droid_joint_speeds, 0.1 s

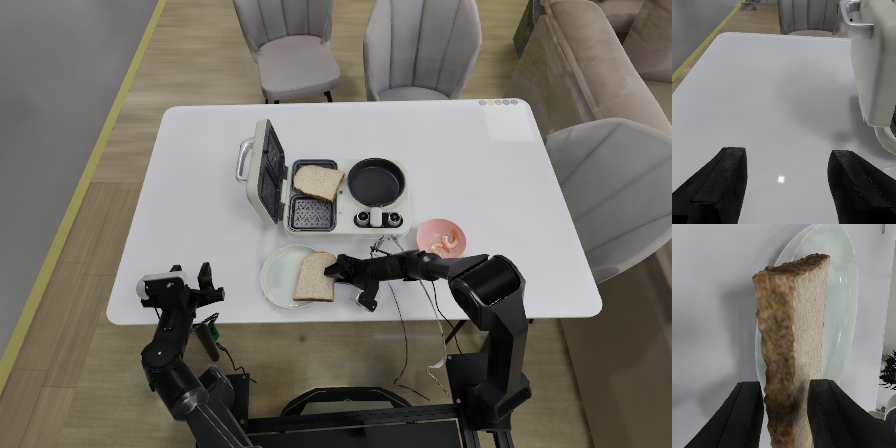R joints 32 115 -52 -76 -41 -52, 289 41 43, 12 82 -56, 12 55 83, 22. L joints 48 33 -17 -71 40 82, 227 334 218, 92 9 -37, 10 -100 -1, 44. Camera -84 15 957, 50 2 -87, 1 -100 -2

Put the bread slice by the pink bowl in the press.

[-0.03, 0.01, 0.01, 0.03, -0.12, -0.02, 0.90, 0.00, 0.00, 0.00, 0.00, 0.00, 0.00, 0.49]
